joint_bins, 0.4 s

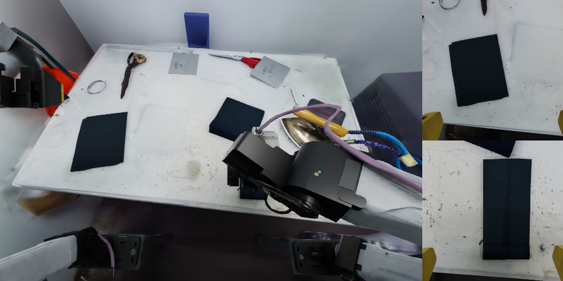R joints 58 81 60 -55 19 56, 197 -96 123, 40 2 -92, 0 -100 -2, 94. L joints 14 77 98 -82 6 11, 277 360 309, 49 1 -87, 2 -100 0, 94. Camera 63 12 552, 46 2 -89, 2 -100 -1

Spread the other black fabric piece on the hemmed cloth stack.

131 133 129 130 129 132 255 128 129 129 127 129 128 255
